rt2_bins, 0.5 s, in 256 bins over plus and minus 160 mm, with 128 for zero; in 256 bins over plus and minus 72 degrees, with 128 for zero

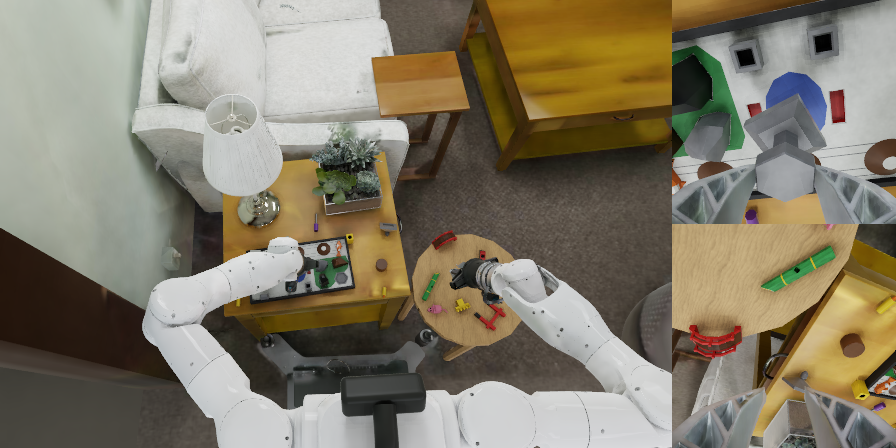R 391 -301 221, 44 24 -87, -41 91 4, 30. L 475 154 98, 27 -6 -96, 10 99 -3, 31. Camera 17 59 1433, 40 -2 -92, -7 -100 -1

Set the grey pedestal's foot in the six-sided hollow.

0 151 183 138 177 144 125 155 129 86 165 84 113 125 206
